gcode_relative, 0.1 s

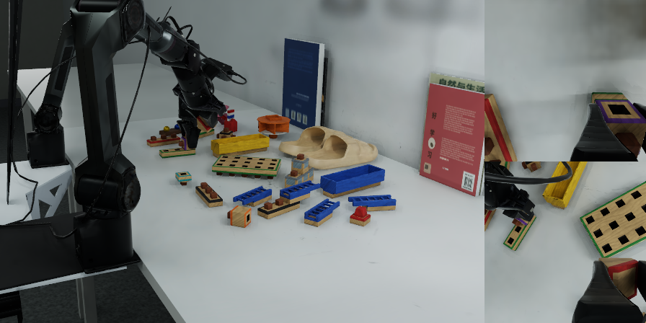R 308 -19 152, 47 43 -77, 43 -87 -22, 31. L 356 207 33, 1 -1 -100, -7 -100 1, 32. Camera -200 -1169 451, 44 84 -30, 89 -46 1

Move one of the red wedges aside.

T1 G91 G1 X-1.8 Y7.4 Z-3.7 A-1.3 B0.9 C1.7 S0.0
T2 G91 G1 X-1.1 Y0.9 Z0.4 A0.0 B0.0 C0.0 S46.1
